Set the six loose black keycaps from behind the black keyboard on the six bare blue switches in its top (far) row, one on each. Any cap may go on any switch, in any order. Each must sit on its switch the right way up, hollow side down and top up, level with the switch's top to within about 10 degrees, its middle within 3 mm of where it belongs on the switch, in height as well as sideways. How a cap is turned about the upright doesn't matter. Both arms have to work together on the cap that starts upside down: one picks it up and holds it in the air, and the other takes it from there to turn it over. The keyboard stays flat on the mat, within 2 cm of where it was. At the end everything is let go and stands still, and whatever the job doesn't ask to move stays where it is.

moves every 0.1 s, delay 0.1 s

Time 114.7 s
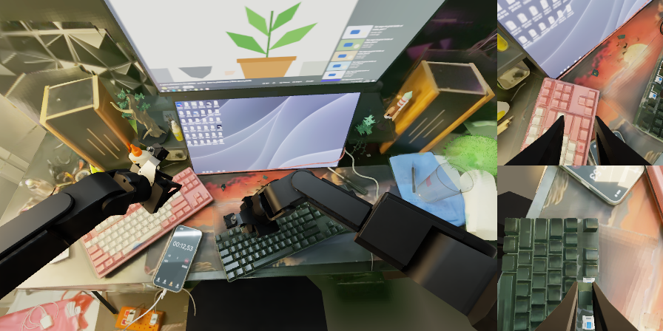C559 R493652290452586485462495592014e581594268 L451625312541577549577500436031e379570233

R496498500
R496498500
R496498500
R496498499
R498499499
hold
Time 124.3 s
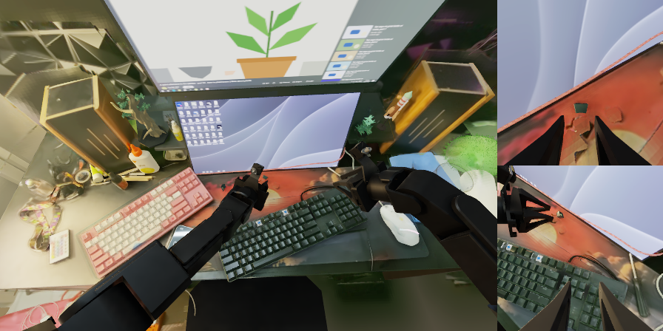C559 R553625313457575550575500566028e615586223 L508658332544551574586500449031e435604247

L505504505
L502504504
L502505503
L503505503500501500500
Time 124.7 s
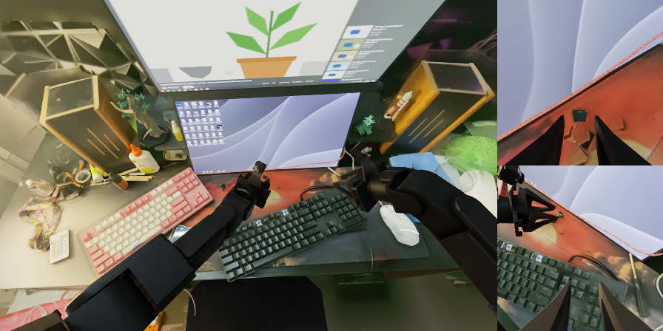C559 R553625313457575550575500566028e615586223 L509659334545551574585501448031e437604250

L503505505
L502504505
L503505504
L503505504
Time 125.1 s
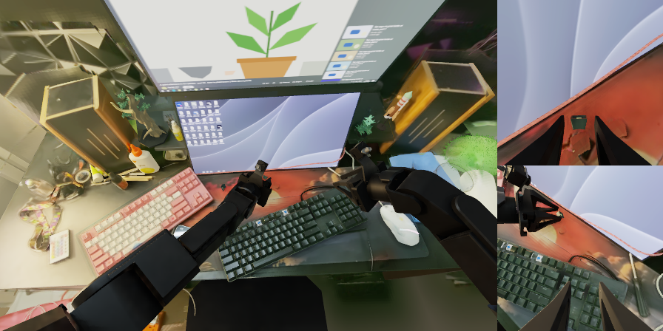C559 R553625313457575550575500566028e615586223 L511660335545551573585501447031e438604252

L502505503
L500503502
L499502500
hold
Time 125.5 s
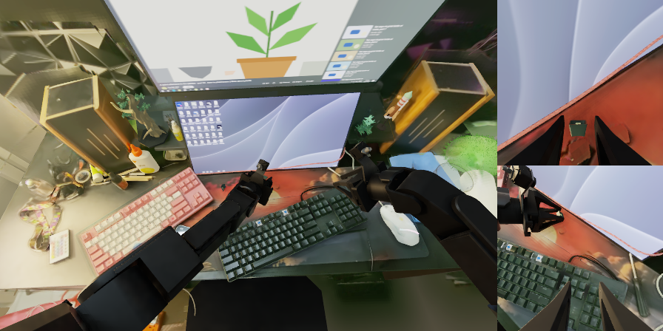C559 R553625313457575550575500566028e615586223 L512662337545551573585502447031e440603253

hold
hold
L500500499499500500481
L500500499499500500481
L500499500500500500491
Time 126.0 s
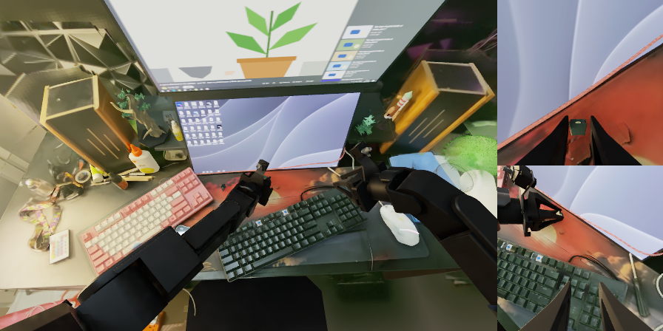C559 R553625313457575550575500566028e615586223 L511662336545551573585501447019e440603253

hold
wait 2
L498495499
L497491498
L496484494497499499500
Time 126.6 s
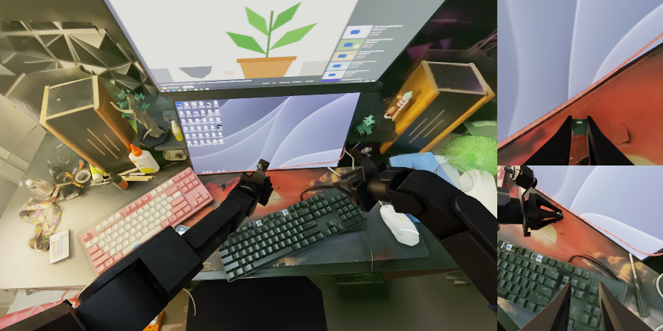C559 R553625313457575550575500566028e615586223 L512661336545552572585501447015e440604253

L490483492494496500500
L484489489490493501500
L484494489487491500500
L484495491486490500500
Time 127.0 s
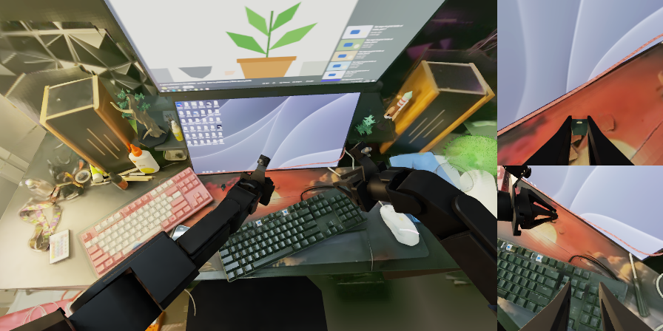C559 R553625313457575550575500566028e615586223 L511657332540563567588495452015e438604250

L484496491485490500500
L486496490486490500500
L488495490486490500500
L490496489485490500500
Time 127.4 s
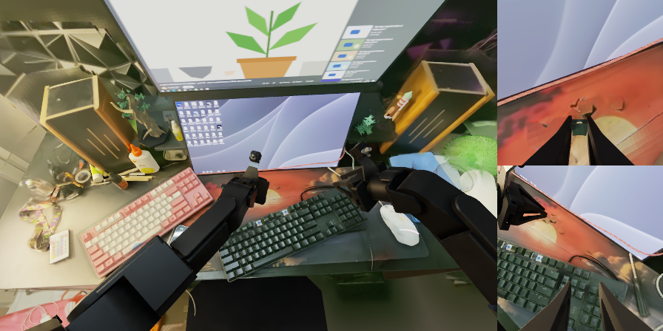C559 R553625313457575550575500566028e615586223 L503658328529578555594488467015e438605247

L493494490485490499500
L496494490485490498500
L494495491486490499500
L493495492486490500500
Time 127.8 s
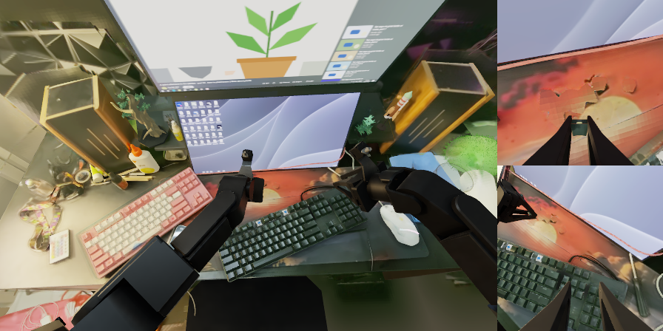C559 R553625313457575550575500566028e615586223 L499658322521590538597484484015e439605246

L492495492485490500500
L493493495486490499500
L492492497487489500500
L492494495486490500500
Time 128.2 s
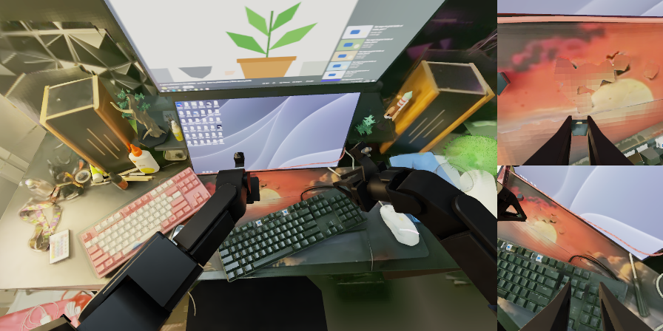C559 R553625313457575550575500566028e615586223 L494658316516597517599484503015e441605248

L492496494485490500500
L490497495485489501500
L489500494485490502500
L488502492484490502500e494492519
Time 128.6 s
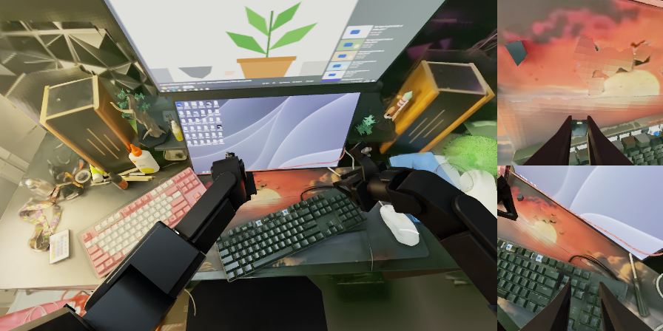C559 R553625313457575550575500566028e615586223 L492656312515599496597486520015e442604252

L487502492484490502500e481485532
L483501494485493504500
L471504495486493507500
L475509496489494506500
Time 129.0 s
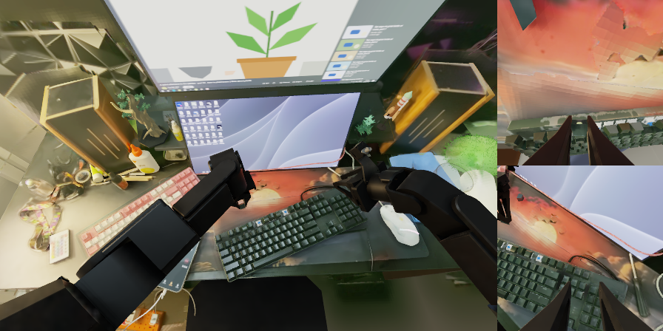C559 R553625313457575550575500566028e615586223 L491655307519595474593491536015e438599263

L482512497492496505500
L489510496495497503500e494492511
L491509500499499503500e493492510
L488508505501500504500
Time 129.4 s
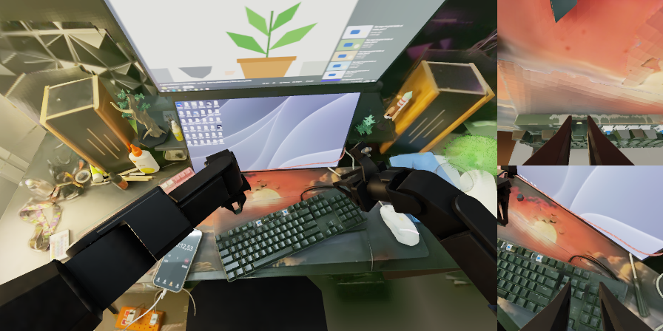C559 R553625313457575550575500566028e615586223 L488658305519592465591497541015e435595269

L488510502
L490512500
L494508499e494494507
L495507498e493492510
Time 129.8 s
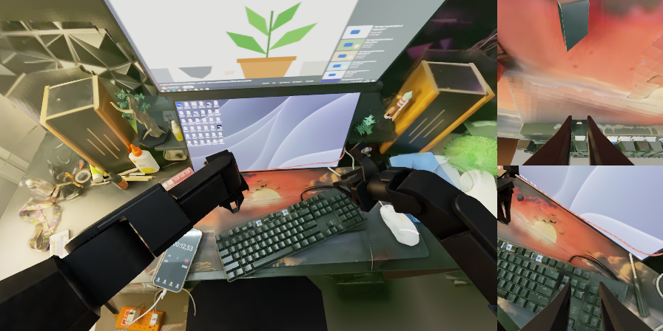C559 R553625313457575550575500566028e615586223 L487660305518592466591498542015e434594271

L488507505502501503500
L487505504
L488505501499498502500
L490504500
